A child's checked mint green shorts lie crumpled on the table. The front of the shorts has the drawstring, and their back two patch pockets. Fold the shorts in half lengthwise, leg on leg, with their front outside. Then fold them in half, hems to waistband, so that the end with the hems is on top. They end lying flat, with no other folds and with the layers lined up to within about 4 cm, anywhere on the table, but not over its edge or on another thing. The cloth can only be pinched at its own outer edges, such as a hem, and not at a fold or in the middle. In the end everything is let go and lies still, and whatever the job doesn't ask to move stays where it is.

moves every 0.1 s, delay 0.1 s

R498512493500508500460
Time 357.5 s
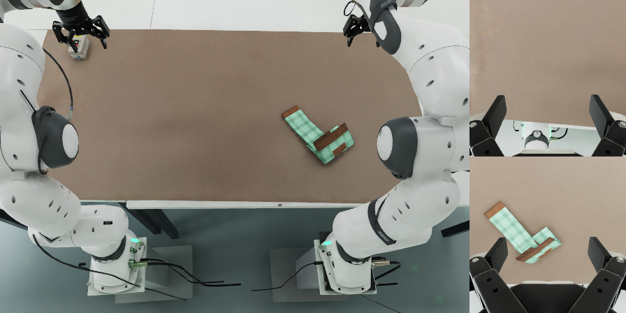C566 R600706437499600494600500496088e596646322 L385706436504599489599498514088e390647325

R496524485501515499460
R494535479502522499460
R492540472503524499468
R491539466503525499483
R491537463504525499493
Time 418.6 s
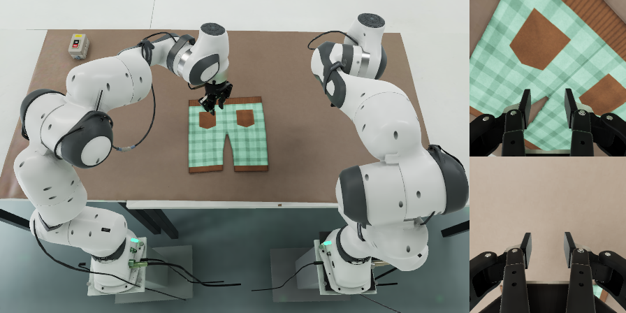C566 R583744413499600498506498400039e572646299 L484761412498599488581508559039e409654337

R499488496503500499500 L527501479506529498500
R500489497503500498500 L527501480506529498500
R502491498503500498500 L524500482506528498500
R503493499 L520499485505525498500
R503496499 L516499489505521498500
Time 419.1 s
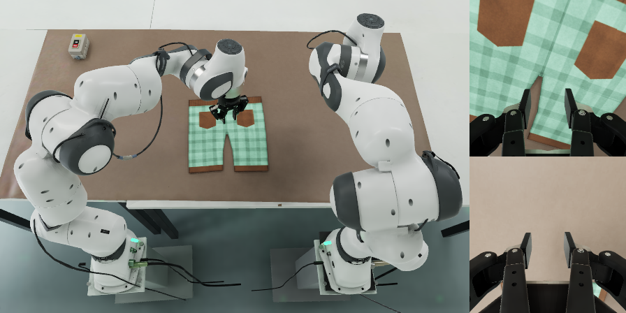C566 R582742412500600500506500400039e569647296 L494763404498600494595504532039e411653335

R503499500 L509498494504515499500
R502501501 L507498496503512499500
R501501502 L506497497503511499500
R500501503 L507497498503511499500
R499501503 L507497497503511499500
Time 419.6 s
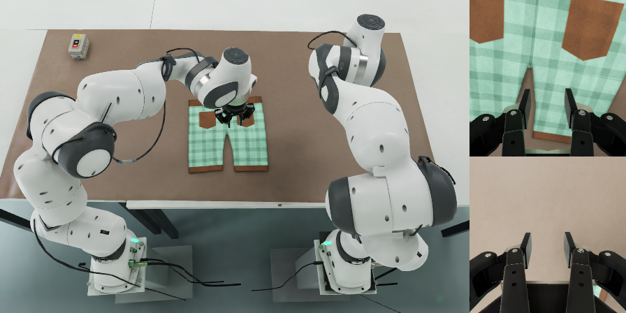C566 R583741411501600501506501400039e567648295 L498763401499600497598501517039e411653334

R498501503 L507497497503510499500
R498501503 L507497497503510500500
R498501503 L507496497503510500500
R498501503 L505496499502508500500
R498501503 L503496501502505499500
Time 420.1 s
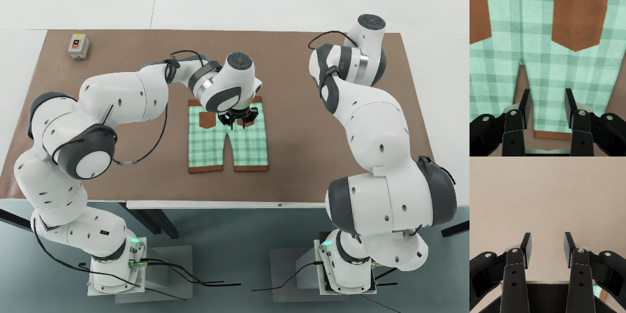C566 R584741411501600501506501400039e568648295 L501764399499600498600501509039e412653333

R498501503 L500496503502504499500
R498501503 L499496503502503500500
R498500503 L499496503501503500500
R498499503 L499495503501503500500
R499499502 L499496503
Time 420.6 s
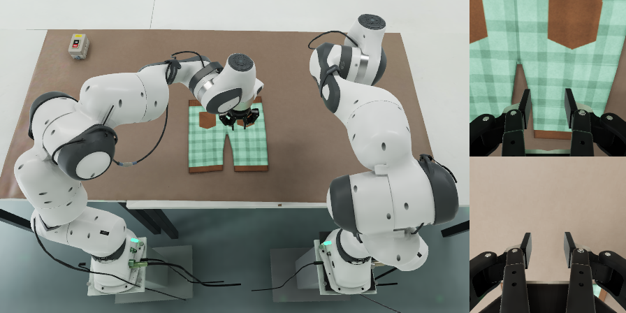C566 R583742412499600500506500400039e568648296 L501763399500600499600500507039e412652333

L499497503
L499498502
hold
hold
hold
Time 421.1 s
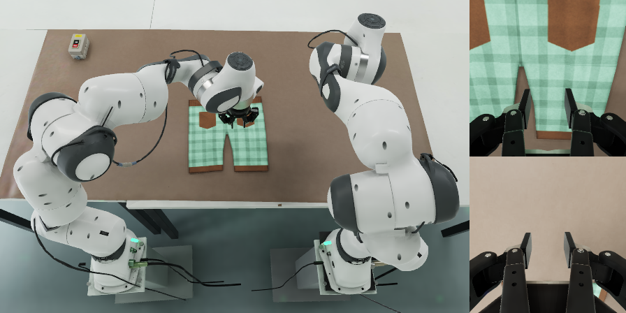C566 R583742412499600500506500400039e569647296 L501762400500600500600500505039e412652332

hold
L515503498
L530506496
L544508496500501500500
L541509499
L545514501
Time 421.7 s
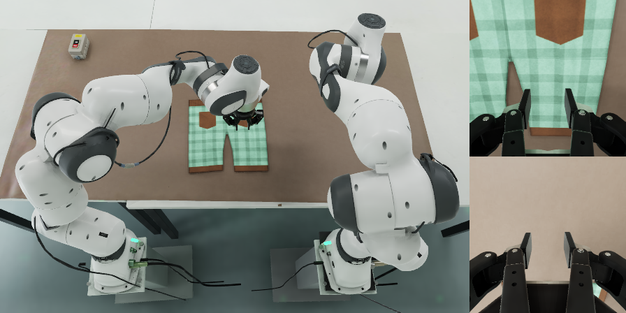C566 R583742412499600500506500400039e569647296 L508762396500600502600500502039e415654333

L546518504497498500500
L543518505497497501500
L542524505497497501500
L538528505498497501500
L533529505498496501500
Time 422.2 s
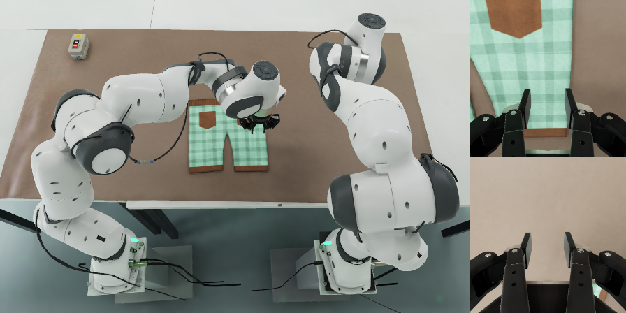C566 R583742412499600500506500400039e569647296 L521766395501600502600499500039e421659339

L524530506498496501500
L517528507498496501500
L512525508499496501500
L510522508499496500500
L510517507499496500500
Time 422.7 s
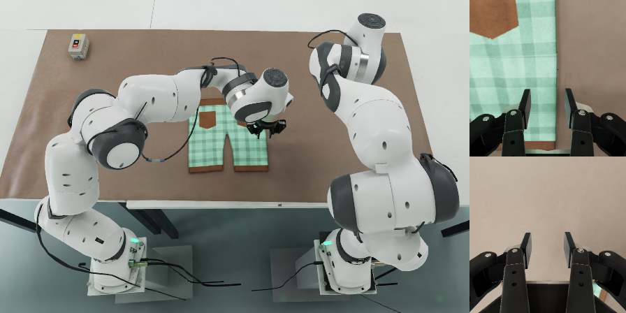C566 R583742412499600500506500400039e569647296 L525774394499600500600501500039e426664344

L510516507500496499500
L510516507500496499500
L510517506500496499500
L509519506500496500500
L509519505500497500500
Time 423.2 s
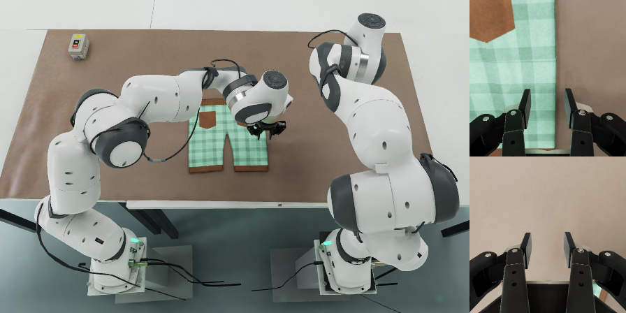C566 R583742412499600500506500400039e569647296 L525777395500600500600500501039e426665345

L509516505500497500500
L509513505500496499500
L509510506500496499500
L508509506500496499500
L508509505500496500461
